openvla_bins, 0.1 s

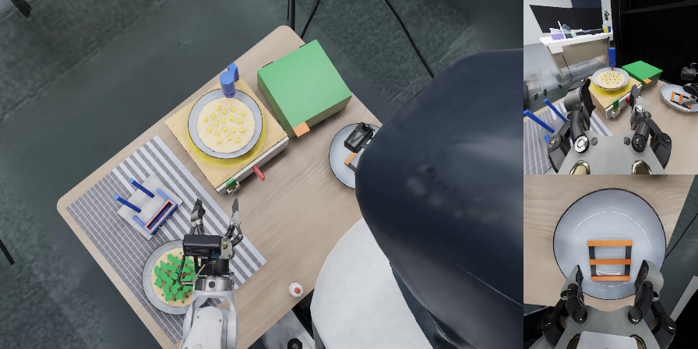R 276 -36 1130, -30 -8 95, 65 -75 14, 97. L -90 59 908, 2 -98 20, 100 2 -1, 63. Camera 1134, 0 -20 -98

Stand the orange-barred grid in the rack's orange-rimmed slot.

128 128 130 128 128 128 206 128 128 128 128 128 128 135
